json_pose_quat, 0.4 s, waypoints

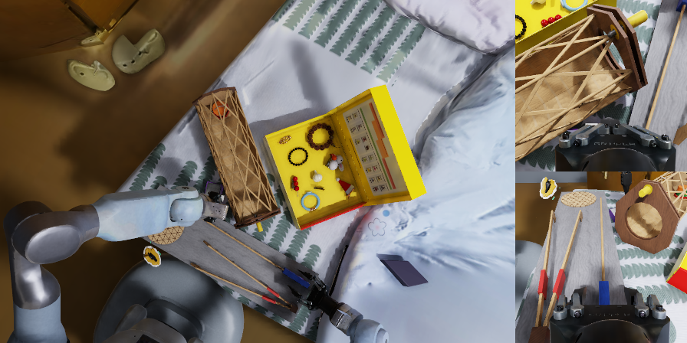R 385 -285 94, 5 78 -63, 100 -6 1, 57. L 475 35 113, 8 -24 -97, -96 -29 -1, 0. Camera 570 -40 1460, 5 3 -100, 49 -87 0
{"right": {"position": [0.385, -0.285, 0.094], "rotation": [0.292, -0.655, -0.621, -0.316], "gripper": 0.057}, "left": {"position": [0.475, 0.035, 0.113], "rotation": [0.073, 0.796, -0.591, 0.107], "gripper": 0.000}}

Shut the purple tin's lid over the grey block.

{"right": {"position": [0.420, -0.296, 0.119], "rotation": [0.269, -0.708, -0.563, -0.331], "gripper": 0.052}, "left": {"position": [0.475, 0.038, 0.084]}}
